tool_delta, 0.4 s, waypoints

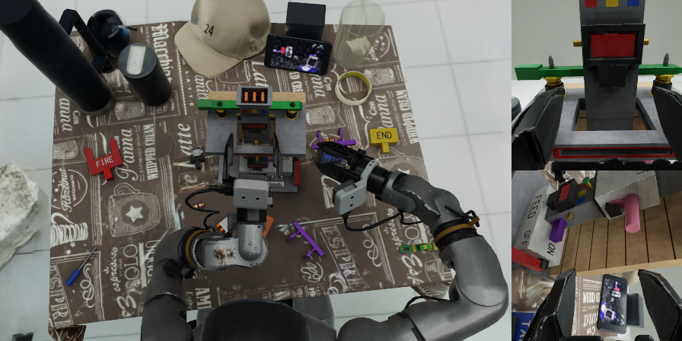R 113 719 232, -78 35 51, -7 -87 49, 48. L -16 602 222, 2 -15 99, 100 2 -2, 64. Camera 873, -2 96 27, 100 2 0

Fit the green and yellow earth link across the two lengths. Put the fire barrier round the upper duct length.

R459434419536477520501 L514465461498547520501
